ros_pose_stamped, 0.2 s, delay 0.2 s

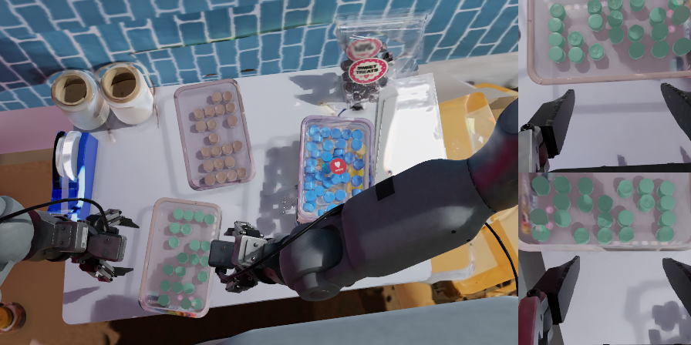R 232 83 84, 19 41 -89, 97 -24 9, 71. L 264 242 81, -2 -44 -90, -97 22 -8, 70. Camera 110 36 1221, 22 -3 -97, -12 -99 0
right_pose: {position: {x: 0.2317, y: 0.0828, z: 0.0835}, orientation: {x: -0.761, y: -0.606, z: -0.207, w: 0.105}}
right_gripper: {position: 0.0707}
left_pose: {position: {x: 0.2639, y: 0.2421, z: 0.0810}, orientation: {x: 0.602, y: -0.766, z: 0.170, w: 0.150}}
left_gripper: {position: 0.0701}

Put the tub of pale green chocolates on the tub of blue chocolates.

right_pose: {position: {x: 0.2297, y: 0.0818, z: 0.0783}, orientation: {x: -0.760, y: -0.608, z: -0.205, w: 0.105}}
right_gripper: {position: 0.0697}
left_pose: {position: {x: 0.2652, y: 0.2420, z: 0.0769}, orientation: {x: 0.602, y: -0.765, z: 0.171, w: 0.149}}
left_gripper: {position: 0.0698}
